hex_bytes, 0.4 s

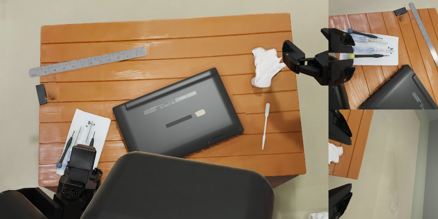R 326 922 397, -26 56 78, 95 0 32, 82. L -199 1057 88, -4 90 44, 97 14 -20, 14. Camera 1106, 0 97 23, 100 0 0

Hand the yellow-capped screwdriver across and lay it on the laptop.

7A35BC7D484273D8DC8DA96090672D70183A6D6FFF
